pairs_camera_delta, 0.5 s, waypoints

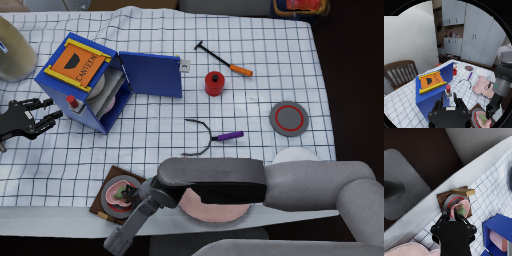R -155 191 805, -45 32 84, -74 -66 -14, 12. L -300 -40 666, 72 -40 57, 63 72 -29, 32. Camera 856, 0 -37 -93

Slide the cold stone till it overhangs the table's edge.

R: position x=+11 y=-9 z=-22 rotation rx=+0.0 ry=+0.1 rz=+0.1 grip=-2 | L: position x=+0 y=+0 z=+0 rotation rx=+0.1 ry=+0.0 rz=+0.1 grip=+2
